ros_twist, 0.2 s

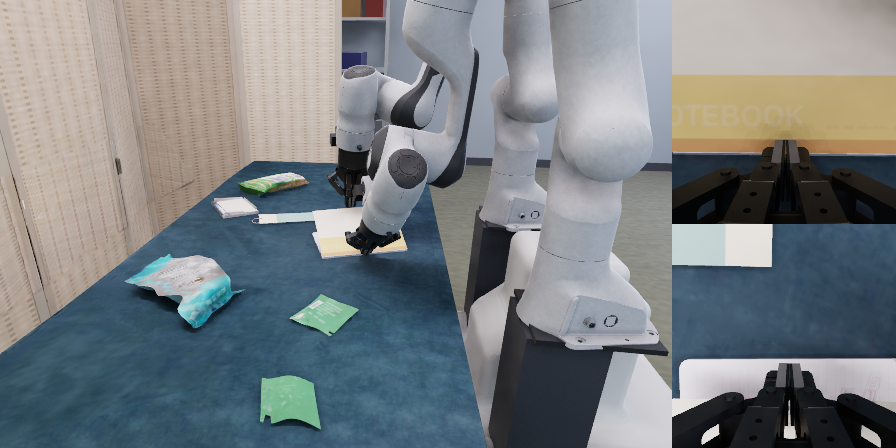R 424 -93 85, 7 -18 -98, -94 -34 -1, 1. L 368 54 23, 25 -60 -76, -93 -36 -1, 1. Camera 296 1005 469, 14 -92 -38, -99 -15 0

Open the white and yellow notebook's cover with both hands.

right_twist: {linear: {x: -0.021, y: 0.055, z: 0.068}, angular: {x: 0.15, y: 0.07, z: 0.03}}
right_gripper: {position: 0.000}
left_twist: {linear: {x: -0.003, y: -0.001, z: -0.001}, angular: {x: 0.00, y: 0.00, z: 0.00}}
left_gripper: {position: 0.000}
